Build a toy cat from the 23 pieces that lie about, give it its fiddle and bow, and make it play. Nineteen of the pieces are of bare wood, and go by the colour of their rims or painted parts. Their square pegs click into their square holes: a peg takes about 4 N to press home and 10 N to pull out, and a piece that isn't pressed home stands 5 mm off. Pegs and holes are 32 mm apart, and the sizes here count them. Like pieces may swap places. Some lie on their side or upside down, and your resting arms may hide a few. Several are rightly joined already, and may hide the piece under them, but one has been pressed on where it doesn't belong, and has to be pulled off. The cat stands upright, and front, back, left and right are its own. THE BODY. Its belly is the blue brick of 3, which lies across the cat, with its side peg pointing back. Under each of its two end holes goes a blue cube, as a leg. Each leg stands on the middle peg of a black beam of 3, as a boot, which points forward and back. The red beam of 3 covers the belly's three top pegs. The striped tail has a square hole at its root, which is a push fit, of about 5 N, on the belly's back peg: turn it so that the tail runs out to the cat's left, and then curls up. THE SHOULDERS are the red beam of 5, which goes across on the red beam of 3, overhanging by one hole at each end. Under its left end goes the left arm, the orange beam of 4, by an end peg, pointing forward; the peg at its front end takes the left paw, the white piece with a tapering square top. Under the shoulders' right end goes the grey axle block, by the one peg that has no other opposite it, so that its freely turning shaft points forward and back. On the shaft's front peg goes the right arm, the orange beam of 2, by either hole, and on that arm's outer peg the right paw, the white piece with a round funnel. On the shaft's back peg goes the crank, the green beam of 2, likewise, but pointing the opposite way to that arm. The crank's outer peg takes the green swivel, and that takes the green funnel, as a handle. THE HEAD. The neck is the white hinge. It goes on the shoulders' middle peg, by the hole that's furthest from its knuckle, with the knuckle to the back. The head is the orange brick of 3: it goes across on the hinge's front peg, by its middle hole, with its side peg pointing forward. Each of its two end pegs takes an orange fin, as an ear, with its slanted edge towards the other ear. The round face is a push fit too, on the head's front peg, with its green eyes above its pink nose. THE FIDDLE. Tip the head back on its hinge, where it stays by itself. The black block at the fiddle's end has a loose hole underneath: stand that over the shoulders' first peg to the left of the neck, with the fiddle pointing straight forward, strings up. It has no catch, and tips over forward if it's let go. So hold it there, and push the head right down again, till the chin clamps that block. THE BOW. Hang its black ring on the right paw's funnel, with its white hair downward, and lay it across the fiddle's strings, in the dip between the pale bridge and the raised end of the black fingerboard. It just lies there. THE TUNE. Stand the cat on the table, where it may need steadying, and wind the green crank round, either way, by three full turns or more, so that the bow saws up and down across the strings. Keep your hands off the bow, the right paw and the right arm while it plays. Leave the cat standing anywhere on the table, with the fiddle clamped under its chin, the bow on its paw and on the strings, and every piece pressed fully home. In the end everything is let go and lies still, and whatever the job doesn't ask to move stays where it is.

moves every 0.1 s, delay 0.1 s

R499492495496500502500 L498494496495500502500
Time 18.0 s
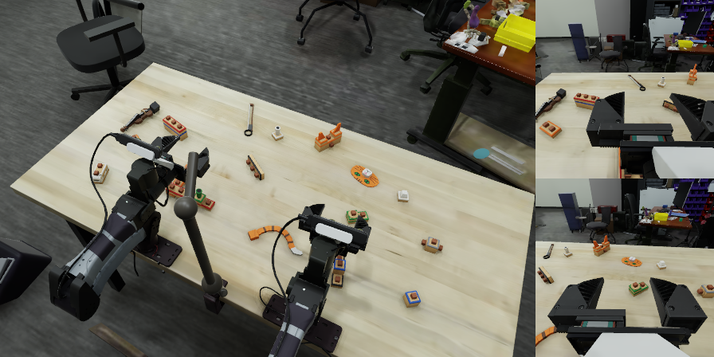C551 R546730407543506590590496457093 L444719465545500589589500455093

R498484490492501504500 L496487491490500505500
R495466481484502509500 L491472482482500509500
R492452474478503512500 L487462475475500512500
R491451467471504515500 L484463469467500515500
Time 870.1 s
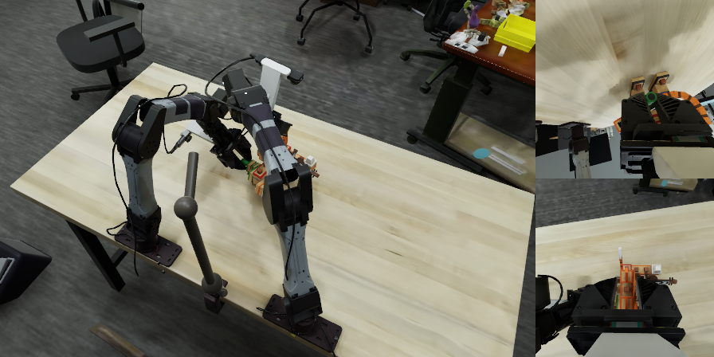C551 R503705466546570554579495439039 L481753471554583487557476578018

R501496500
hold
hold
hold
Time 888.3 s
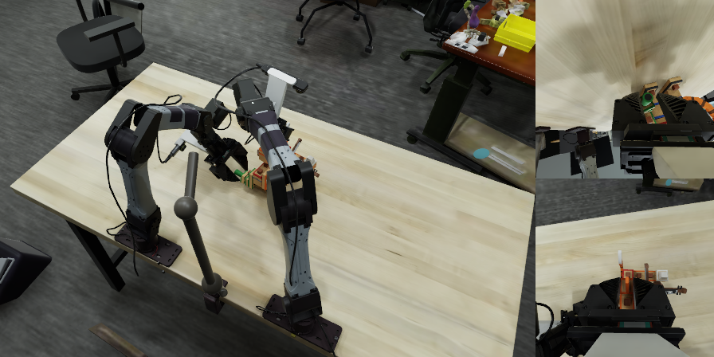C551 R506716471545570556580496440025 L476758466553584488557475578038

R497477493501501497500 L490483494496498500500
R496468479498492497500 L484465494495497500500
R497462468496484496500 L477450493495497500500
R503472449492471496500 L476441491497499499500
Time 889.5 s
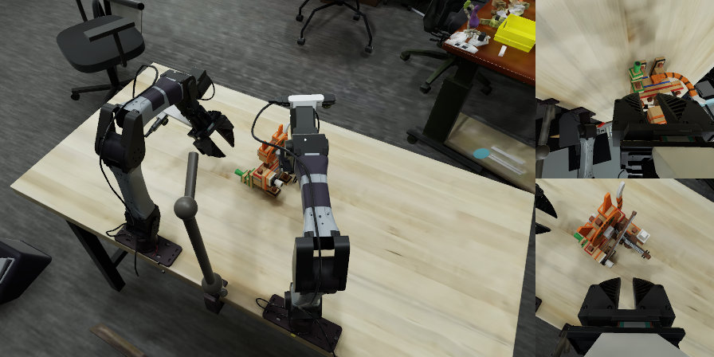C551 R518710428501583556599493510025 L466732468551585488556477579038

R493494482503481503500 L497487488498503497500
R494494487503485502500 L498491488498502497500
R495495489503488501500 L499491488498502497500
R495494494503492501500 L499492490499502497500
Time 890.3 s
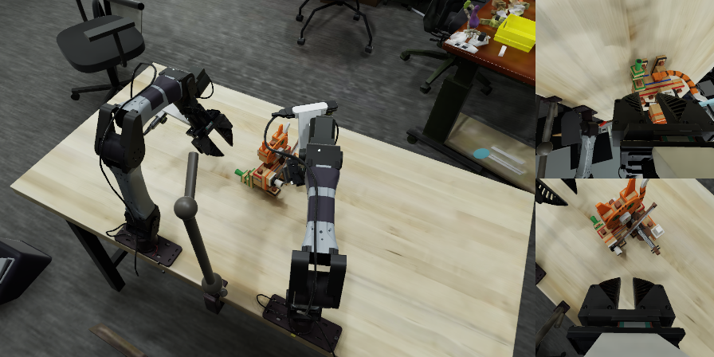C551 R518711421487582556596497527025 L466731467551585488557477579038

R498493501503499499500 L500492490499502497500
R498492502503499499500 L500491490499502497500
R499492502503499500500 L500492490499502497500
R500492502503499500500 L500492490499502497500
R499492502503499500500 L500491490499502497500
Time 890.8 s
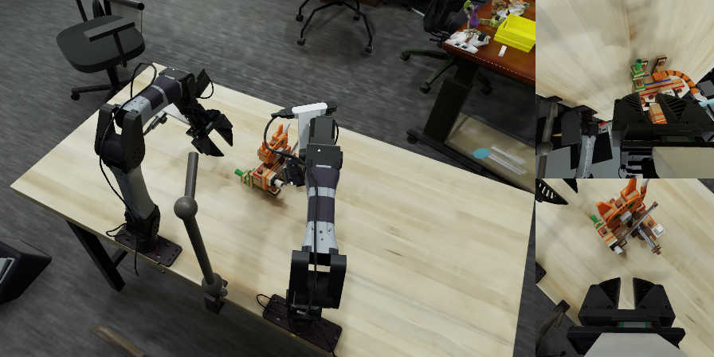C551 R517711421487582555596497528025 L466731467551585488557477579038

R499492502503499499500 L500492490499502497500
R499492502503499499500 L500492490499502497500
R499492502503499499500 L500492490499502497500
R499492502503499499500 L500492491499502497500
R499492502503500499500 L500492490499502497500
R499492502503500499500 L500492492499501497500
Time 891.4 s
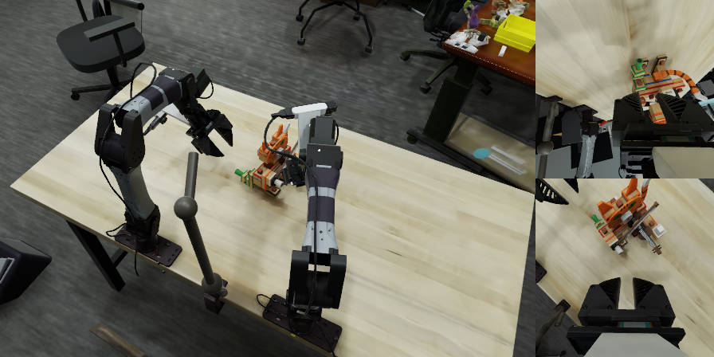C551 R517711421486582555596497528025 L466731467551585487557477579038

R500492502503500499500 L500493493500501497500
R501492503503500499500 L500493493500501497500
R501492503503500499500 L499494493
R501492503503500499500 L499495493
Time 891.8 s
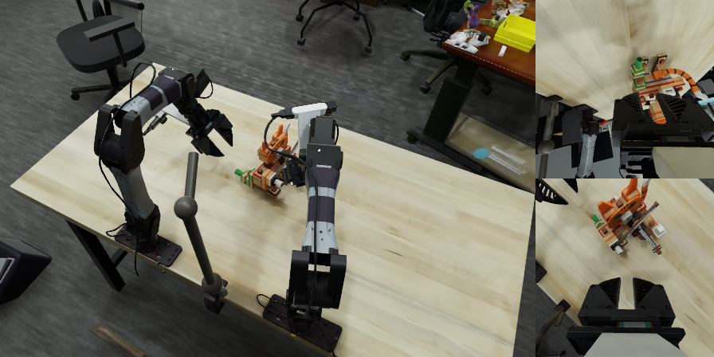C551 R517711421486582555596497528025 L466730467552585487557477578038

R500492503503500499500 L499495493
R500492502503500499500 L499496494
R500492502503500499500 L499496494
R501492502503500499500 L499496494
R501492502503500499500 L499496493
R501492502503500499500 L499496493
R500492502503500499500 L499497494
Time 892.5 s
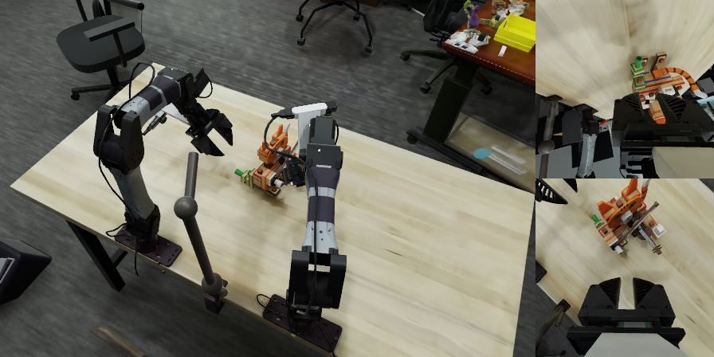C551 R517711421486582555596497528025 L466729467552584488557476578038

R500492502503500499500 L499498494
R501493503503500499500 L499499494
R501493503 L499499494
R501493503 L499499494
R501493503 L499499494
R501493503 L499499494
R501493503 L499500495
R501494503 L499501496
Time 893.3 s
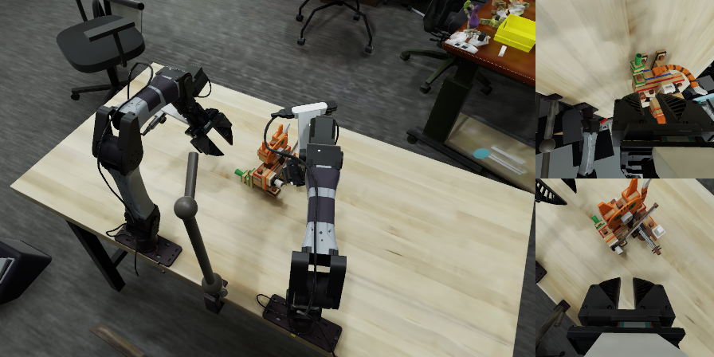C551 R517710421487582556596497528025 L466728466554584488557475578038

done
